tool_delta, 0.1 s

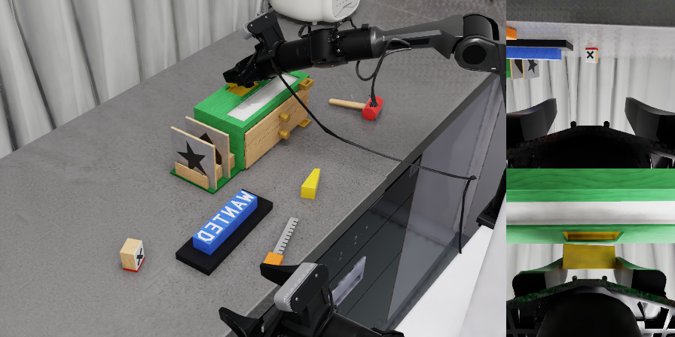R -27 662 1136, -70 49 51, -59 0 -81, 59. L -5 701 582, -78 14 61, -61 3 -79, 89. Camera 806, 0 63 78, 100 0 0

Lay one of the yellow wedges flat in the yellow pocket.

R503501502500500500459 L500500500500500500500
